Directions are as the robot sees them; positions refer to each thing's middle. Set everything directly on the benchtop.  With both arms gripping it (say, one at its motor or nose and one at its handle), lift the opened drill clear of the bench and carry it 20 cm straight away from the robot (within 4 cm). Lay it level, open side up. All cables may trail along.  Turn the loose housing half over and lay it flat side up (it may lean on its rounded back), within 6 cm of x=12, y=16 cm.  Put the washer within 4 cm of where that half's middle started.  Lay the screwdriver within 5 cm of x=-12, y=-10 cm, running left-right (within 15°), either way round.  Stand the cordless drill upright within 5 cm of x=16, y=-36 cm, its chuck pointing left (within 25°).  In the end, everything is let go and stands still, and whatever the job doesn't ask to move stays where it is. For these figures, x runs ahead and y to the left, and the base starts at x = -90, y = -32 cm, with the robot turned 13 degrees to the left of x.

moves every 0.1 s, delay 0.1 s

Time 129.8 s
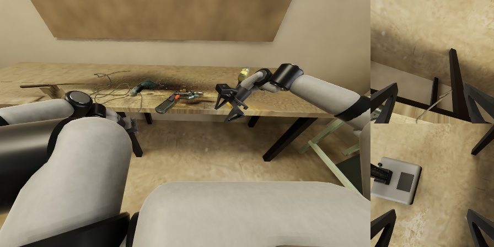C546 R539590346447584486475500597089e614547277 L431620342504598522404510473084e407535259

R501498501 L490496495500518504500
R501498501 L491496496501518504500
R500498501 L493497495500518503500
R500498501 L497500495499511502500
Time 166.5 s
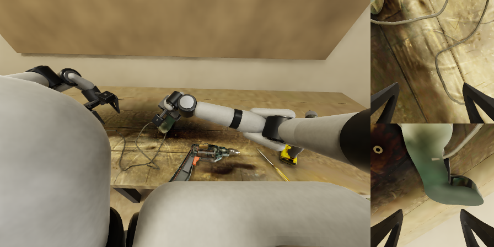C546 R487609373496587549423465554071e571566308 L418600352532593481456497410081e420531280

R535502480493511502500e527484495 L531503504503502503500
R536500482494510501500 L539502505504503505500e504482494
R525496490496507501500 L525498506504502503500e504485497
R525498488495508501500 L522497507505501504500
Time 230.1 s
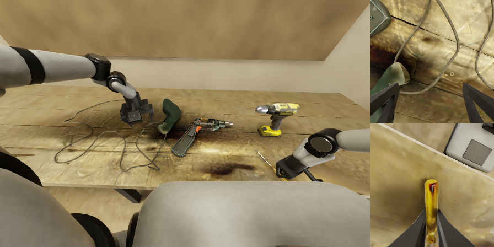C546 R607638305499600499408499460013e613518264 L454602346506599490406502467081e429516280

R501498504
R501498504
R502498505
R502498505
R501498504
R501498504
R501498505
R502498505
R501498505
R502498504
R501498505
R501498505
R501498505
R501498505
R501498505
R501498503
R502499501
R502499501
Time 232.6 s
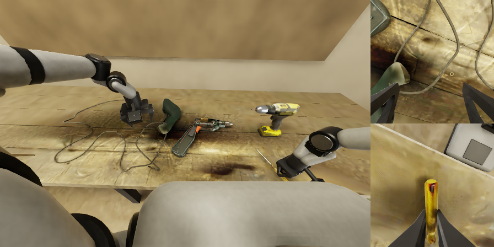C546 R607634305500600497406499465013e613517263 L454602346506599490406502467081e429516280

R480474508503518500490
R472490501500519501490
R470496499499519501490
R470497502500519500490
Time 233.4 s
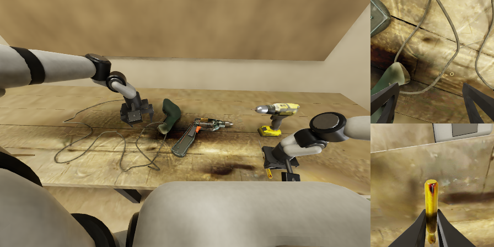C546 R587625308500600500402500519013e613513257 L454602346506599490406502467081e429516280

R468498500500519501490
R468499500499520500490
R468499500499519500490
R466500499499519501490
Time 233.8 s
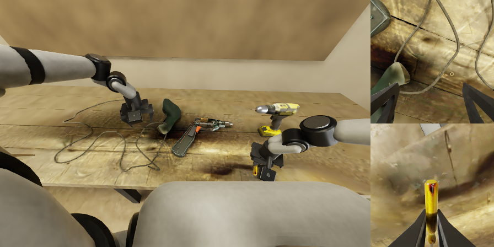C546 R576625309501600500412500547013e613513258 L454602346506599490406502467081e429516280

R467499498500519501490
R467499498499519501490
R466499499499519501490
R466499500500518501490
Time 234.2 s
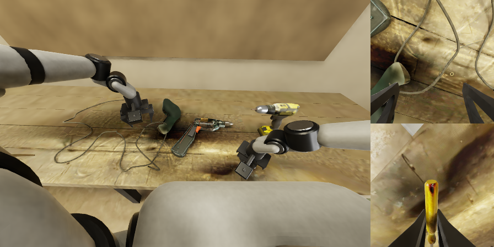C546 R564625310501600500429500570013e613516264 L454602346506599490406502467081e429516280

R465498499500518501490
R465498499499519501490
R464498500499518501490
R464499500500518502490
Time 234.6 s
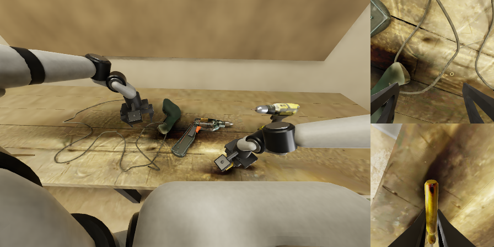C546 R552625311501600500452501588013e611522274 L454602346506599490406502467081e429516280

R464499498500518502490
R464499498499518502490
R463499498499518502490
R464500497500518501490
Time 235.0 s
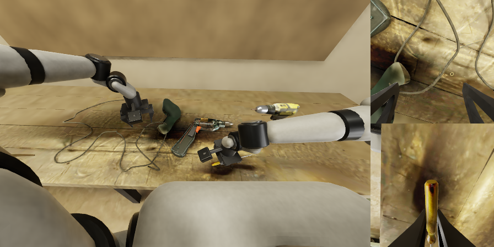C546 R540624312501600500479500598013e606534287 L454602346506599490406502467081e429516280

R464501495499518501490e476555527
R466504494498517502490e473546523
R471507498499516502490
R485514500500510500490
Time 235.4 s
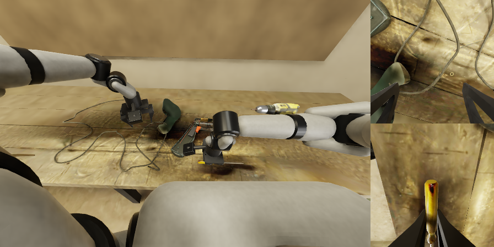C546 R527625311499600499504501600013e597552297 L454602346506599490406502467081e429516280

R491517501500504500490
R496517499e492491506
R499512500e495482506
R500505504
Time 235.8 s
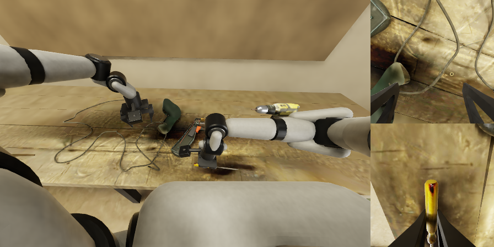C546 R524632310499600498511503599013e593557299 L454602346506599490406502467081e429516280

R499503505
R499505502
R500507502e495488504
R500507501e494486505
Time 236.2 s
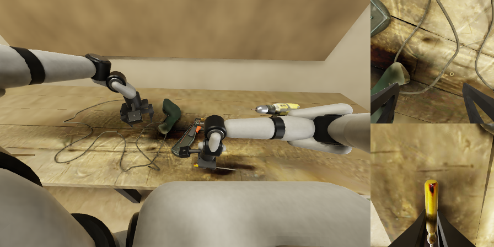C546 R523634311499600498511502599013e592555300 L454602346506599490406502467081e429516280

R501503503
R499502504
R500501502501500500529
R500500502501500500529e498494502
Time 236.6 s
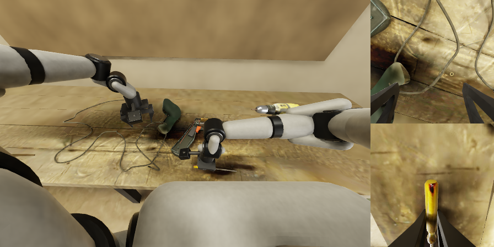C546 R523636311499600498511502599015e591552301 L454602346506599490406502467081e429516280

R500499502501500500524e498494502
R501499502501500500506
R500498502
R501499502
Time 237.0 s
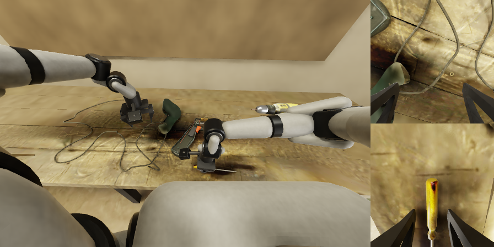C546 R523637311499600498511502599040e590551301 L454602346506599490406502467081e429516280

R501499502
R501499501
R501499501
R501499501
R501499501
R501499501
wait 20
R500476500
R500454500
R499440503
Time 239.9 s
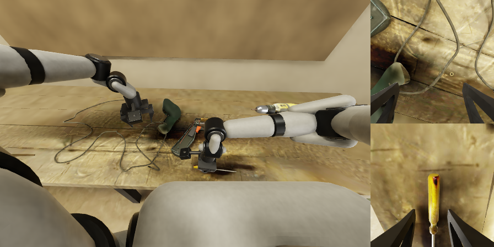C546 R524632310499600498511502599040e591548301 L454602346506599490406502467081e429516280

R500441505e500449499
R502465501e498462499
R500484503
R500500497
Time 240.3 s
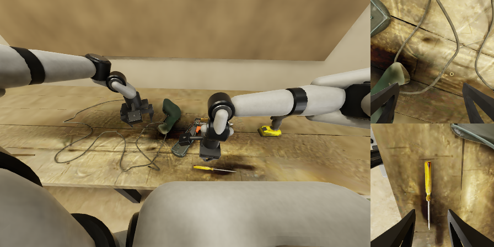C546 R523614313499600501511499599040e592535301 L454602346506599490406502467081e429516280

R500500497
R500500496
R499500496
R499500497
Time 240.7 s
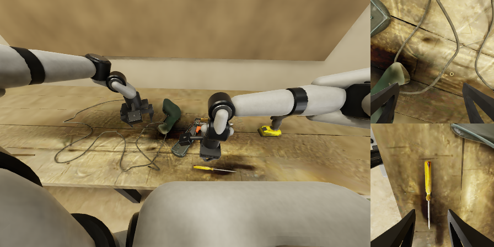C546 R524614313499600501511500599040e592535301 L454602346506599490406502467081e429516280

R499500497
R499500497
R499500497
R499500497
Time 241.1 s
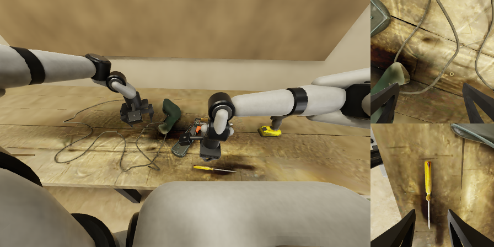C546 R524614313499600500511500599040e592535301 L454602346506599490406502467081e429516280

R499500496
R499500496
R499500497
R499500497
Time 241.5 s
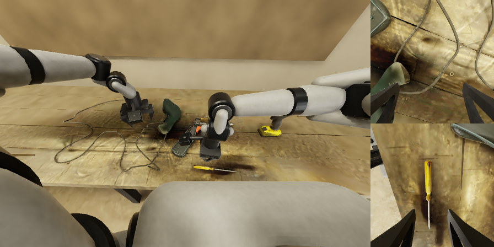C546 R524614313499600500511500599040e592535301 L454602346506599490406502467081e429516280

R499500497
R499500497
R499500496
R499500496
R499500497
R499500497
R499500496
R499500496
R499500497
R499500497
R499500497
R499500496
R499500496
R499500497
R499500497
R499500496
R499500496
R499500497
R499500497
R499500497
done
